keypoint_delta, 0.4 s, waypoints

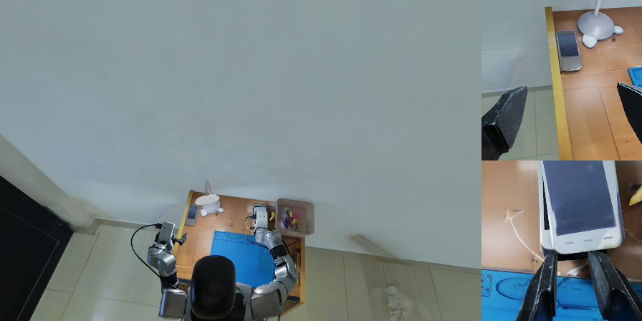R 112 1212 449, 1 87 50, 100 1 -4, 26. L -255 1126 405, 23 61 76, 97 -3 -26, 82. Camera 1241, 2 82 57, 100 -2 0

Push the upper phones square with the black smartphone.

R500484494507498503498497504 L500500500
